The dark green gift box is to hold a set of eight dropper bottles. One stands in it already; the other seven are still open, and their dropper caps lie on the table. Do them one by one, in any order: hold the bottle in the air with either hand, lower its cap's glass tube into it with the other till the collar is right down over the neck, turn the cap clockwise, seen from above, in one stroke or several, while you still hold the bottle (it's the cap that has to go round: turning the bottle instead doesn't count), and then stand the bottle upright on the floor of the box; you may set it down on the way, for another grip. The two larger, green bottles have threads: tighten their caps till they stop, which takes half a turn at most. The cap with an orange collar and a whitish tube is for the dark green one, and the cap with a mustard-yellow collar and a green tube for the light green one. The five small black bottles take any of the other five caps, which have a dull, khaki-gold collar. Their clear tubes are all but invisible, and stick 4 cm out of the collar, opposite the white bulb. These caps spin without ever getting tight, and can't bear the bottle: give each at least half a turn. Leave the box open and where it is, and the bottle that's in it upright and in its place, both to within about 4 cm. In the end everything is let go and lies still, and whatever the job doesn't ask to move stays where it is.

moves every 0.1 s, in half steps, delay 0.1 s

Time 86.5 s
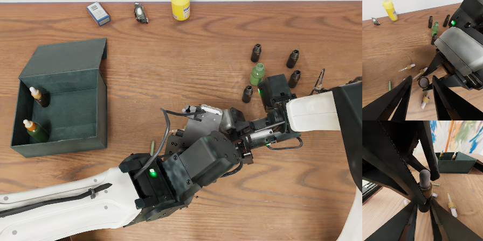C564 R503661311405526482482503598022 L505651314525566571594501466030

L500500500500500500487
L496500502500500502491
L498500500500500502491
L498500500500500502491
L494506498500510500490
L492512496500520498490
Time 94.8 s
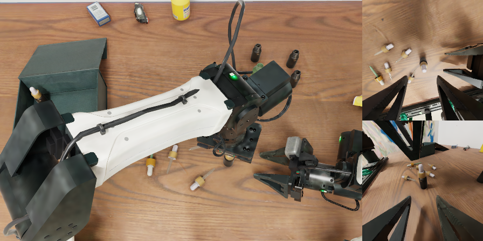C564 R535670306410528532536510593049 L519658310507599511595497468056

R518474501518502497500 L512514501512480505500
R512480503516500499500 L504502508512488503500
R508484506518500497500 L503498512510492502500
R502486504516498499500 L501496514510494502500
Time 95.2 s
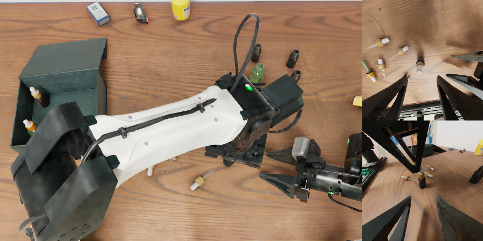C564 R537669306410528534537508592049 L520660308505599511596499474056

R500488502512500499500 L503496514510496502500
R500488502512500499500 L503496514510496502500
R500488500508500502500 L501496514510496502500
R498492494 L502496510510498502500
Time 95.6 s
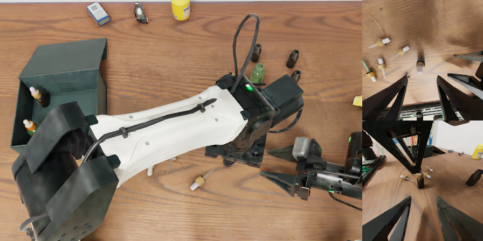C564 R537668307410528535537503593049 L520660309504599513597499475056

R498496494 L502496508508500502500
R498498494 L502496504
R498500496
hold
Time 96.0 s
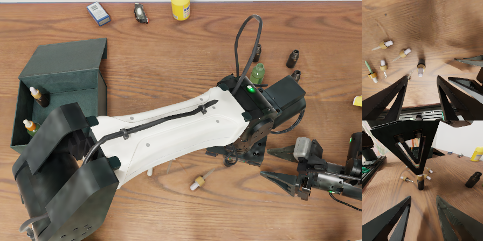C564 R537667306410526535537502593049 L520660310503599516597501476056

hold
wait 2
L500512500
L498524502
L492544502
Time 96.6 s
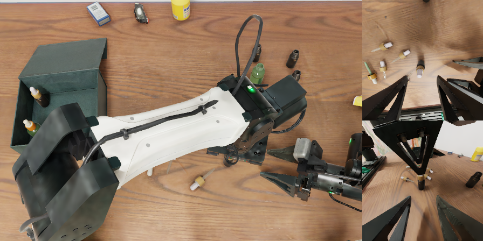C564 R537667306410526535537502593049 L522659311506598518597499476056

L482566497494500506500
L474580491492500508500
L469582489492500510500
L471568489492500508500
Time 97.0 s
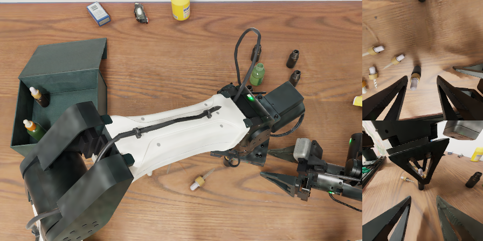C564 R537667306410526535537502593049 L523668312507598519597497476056

L471556489492500508500
L474540491492500508500
L476530491492500508500
L476524491494500506500
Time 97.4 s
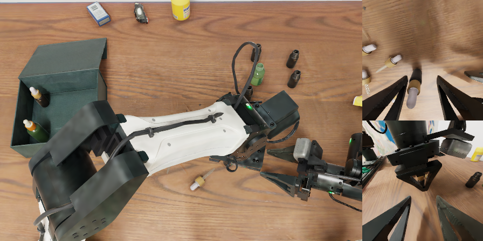C564 R537667306410526535537502593049 L523672312506598519597498476056

L478520491494500506500
L476520491494500506500
L476520491494500506500
L482516491494500506500
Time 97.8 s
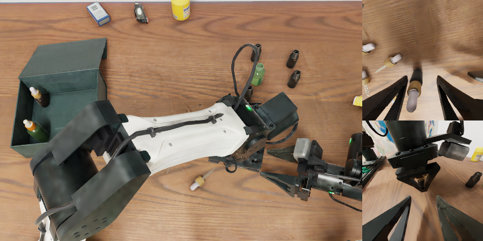C564 R537667306410526535537502593049 L521674311505598518597500476056

L490508494
L494506498
L494504498
L494504496
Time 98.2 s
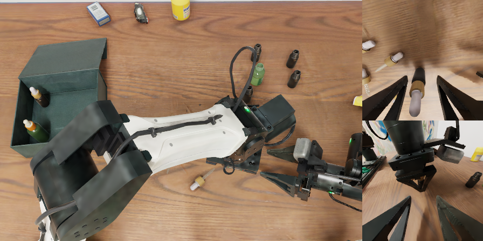C564 R537667306410526535537502593049 L520674311504598517597500476056

L496504496
L500502496
hold
hold
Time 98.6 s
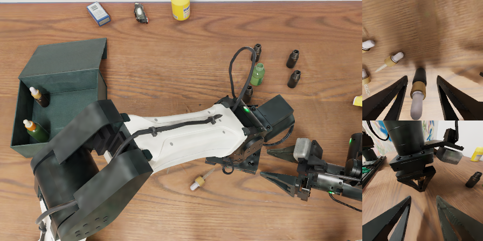C564 R537667306410526535537502593049 L520675311504599517597500475056

hold
hold
L500498500500500500460
L500498500500500500460
L502498502500500498476
